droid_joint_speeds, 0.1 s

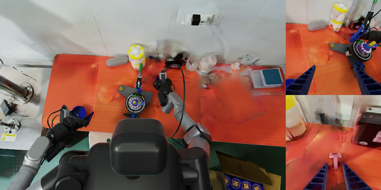R joints -35 -24 38 -61 19 20 -27, 578 -161 12, 86 15 -48, 17 -99 0, 32. L joints 47 62 14 -130 -47 -20 -24, 293 268 212, 74 -54 -39, -44 -84 32, 79. Camera 41 -34 1244, 31 0 -95, -1 -100 0

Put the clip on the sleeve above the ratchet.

[-0.03, -0.01, 0.04, -0.02, -0.03, 0.04, -0.01, 1.00, 0.00, 0.00, 0.00, 0.00, 0.00, 0.00, 0.00, 0.23]
